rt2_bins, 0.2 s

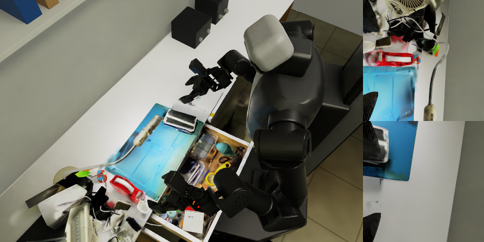R 401 -169 147, 70 -5 -71, -8 -100 0, 92. L 371 349 240, 79 -19 -59, -24 -97 -2, 92. Camera 189 646 1261, 13 -50 -85, -97 -25 0

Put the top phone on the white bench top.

0 106 159 120 129 147 129 0 128 128 128 128 128 128 0
